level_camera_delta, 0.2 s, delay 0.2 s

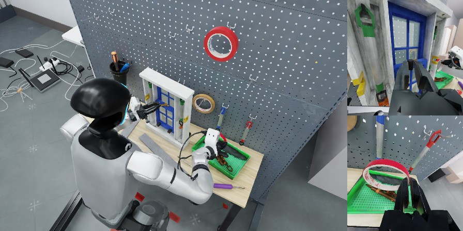R 224 853 548, 71 34 62, 71 -40 -58, 4. L -69 765 693, 90 -21 38, 39 0 -92, 13. Camera 1014, 0 77 64, 100 0 0

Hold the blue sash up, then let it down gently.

R544458482501497503496 L500524500499500503487
